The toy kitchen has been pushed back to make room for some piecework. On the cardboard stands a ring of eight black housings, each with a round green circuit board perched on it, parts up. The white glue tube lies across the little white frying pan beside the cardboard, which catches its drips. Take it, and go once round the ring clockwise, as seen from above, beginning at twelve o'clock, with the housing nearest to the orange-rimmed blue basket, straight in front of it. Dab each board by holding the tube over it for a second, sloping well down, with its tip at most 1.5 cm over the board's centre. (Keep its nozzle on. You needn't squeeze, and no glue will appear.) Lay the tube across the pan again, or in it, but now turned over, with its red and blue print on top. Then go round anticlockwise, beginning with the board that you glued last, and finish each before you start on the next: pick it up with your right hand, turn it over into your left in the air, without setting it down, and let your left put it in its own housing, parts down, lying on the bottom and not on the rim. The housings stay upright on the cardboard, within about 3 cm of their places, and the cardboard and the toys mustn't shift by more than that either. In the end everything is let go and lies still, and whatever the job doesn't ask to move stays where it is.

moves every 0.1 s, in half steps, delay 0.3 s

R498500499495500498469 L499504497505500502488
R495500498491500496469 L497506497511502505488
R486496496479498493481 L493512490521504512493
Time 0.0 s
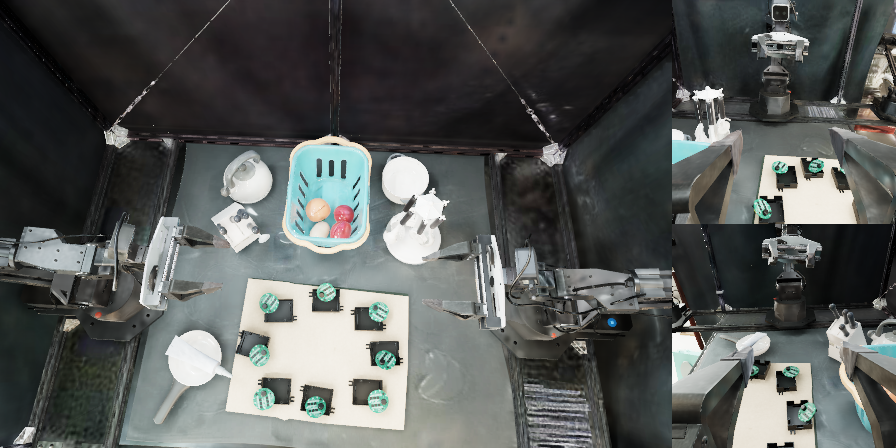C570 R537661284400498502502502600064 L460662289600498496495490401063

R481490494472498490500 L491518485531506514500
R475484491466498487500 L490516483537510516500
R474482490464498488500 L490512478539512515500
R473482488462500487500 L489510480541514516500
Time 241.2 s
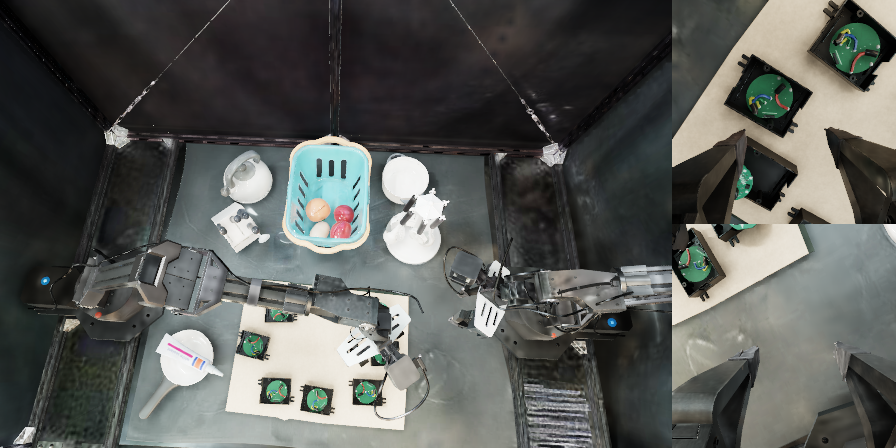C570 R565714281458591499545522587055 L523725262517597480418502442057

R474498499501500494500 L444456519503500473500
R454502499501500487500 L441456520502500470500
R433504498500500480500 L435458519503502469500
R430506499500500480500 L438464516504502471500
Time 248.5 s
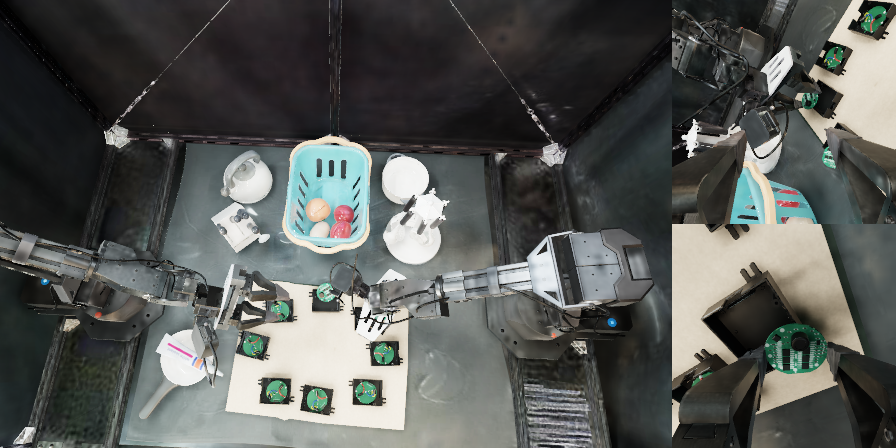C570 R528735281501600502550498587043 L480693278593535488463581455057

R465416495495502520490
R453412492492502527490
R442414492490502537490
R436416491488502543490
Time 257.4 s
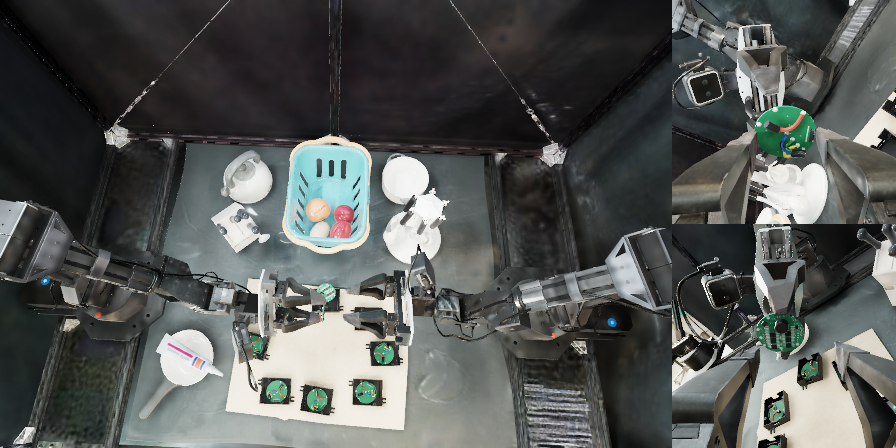C570 R507685280400505505507556583054 L500688276599503489492586450041

R490480552525502468500
R490478557531508470500
R489474554532510473500
R490472552534510473500
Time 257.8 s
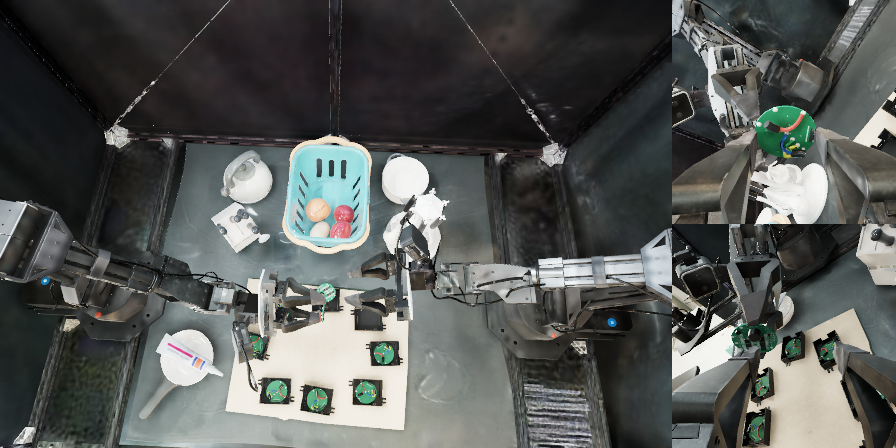C570 R507685287403525499512551585054 L500688276599503489492586450041

R490474552532510473500
R489474550531510474500
R490482542527506473500 L503504499499500506490
R492492533526502470500 L506510501500500511490
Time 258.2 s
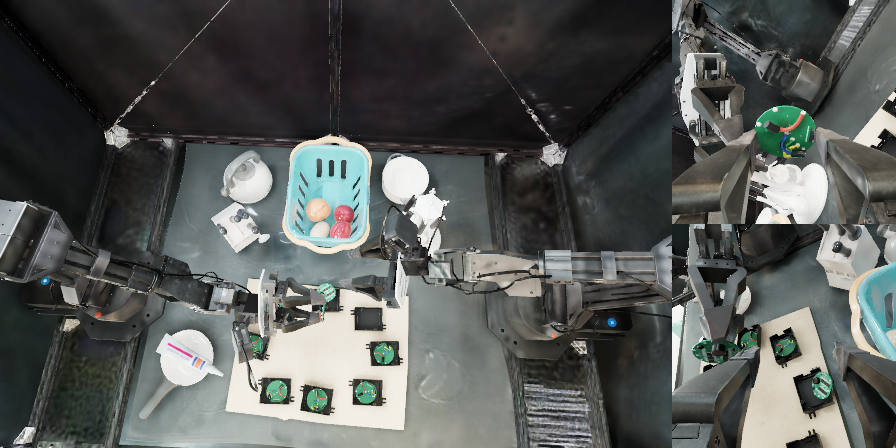C570 R506683296410542510524530593054 L500688276599503489492586450041

R493500530524500467500 L513516499499500522490
R493502525522498466500 L519518502498500530490
R493504521517494466500 L523526504496500538490
R492504518516492465500 L525528507496500542490
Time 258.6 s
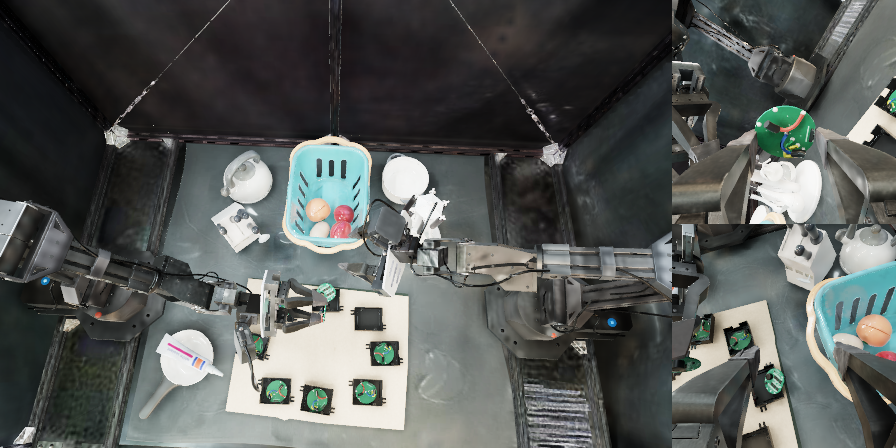C570 R506681303419555521529506595054 L501690276599509489487586450041

R493502521514490464500 L526530510498498543490
R494504524512490464500 L526528511501496542490
R495504526509490465500 L524530511500496544490
R494504528507488464500 L525536509499496546490
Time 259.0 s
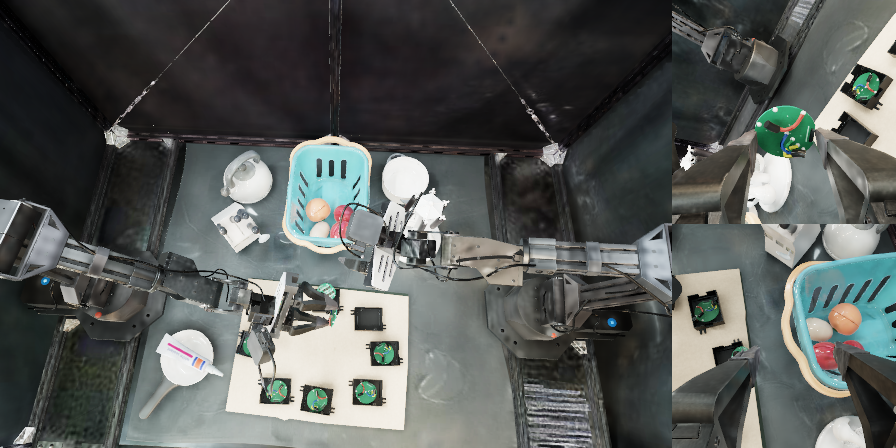C570 R506684307433569525523486596054 L504696275594532487466580450041

R496504529503486464500 L526538511499496546490
R496502529500486465500 L525538513500494544490
R497502527498484466500 L526536511500494544490
R496502524496482465500 L526536511502494545490
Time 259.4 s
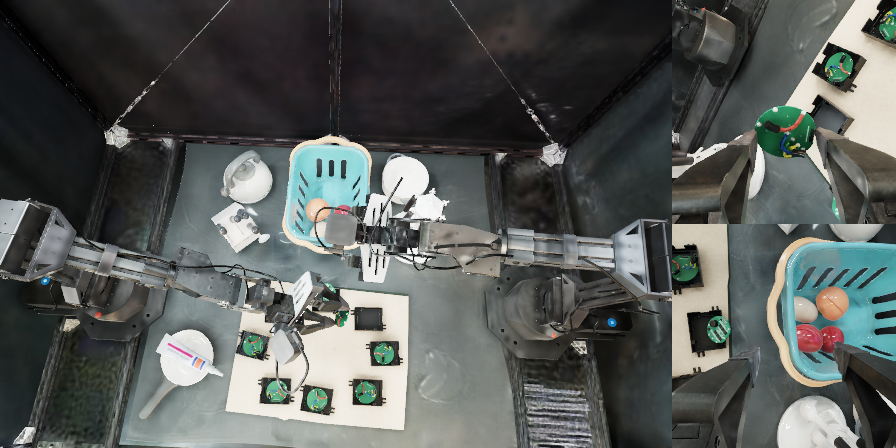C570 R506686310448582525507475597054 L508702275582556489447568450041

R496502524492480468500 L524534511502496545490
R498502525490480469500 L524532511502494545490
R498500525488478473500 L524534511502492545490
R496498523486478476500 L526532511505492544490
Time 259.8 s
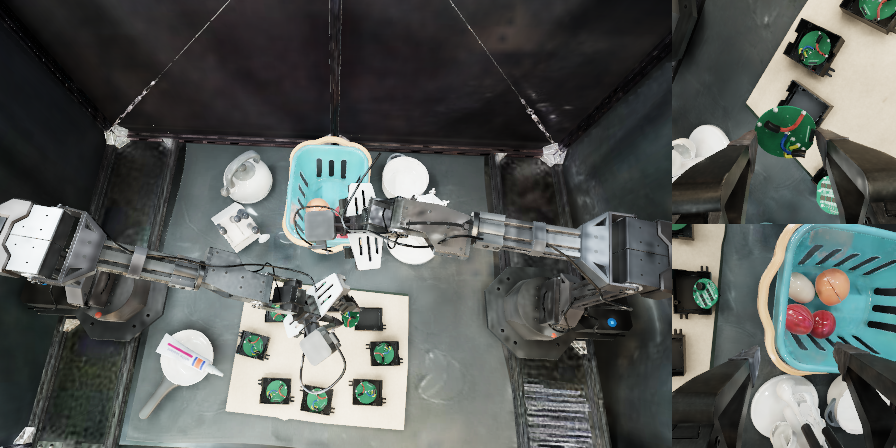C570 R506688314466592519488475596054 L511709276564577490431551449041

R496494518489484484500 L526530511505494542490
R497494512491490490500 L523528512505494542490
R497492507495496496500 L521524512506492540490
R496490505 L521518512507492534490
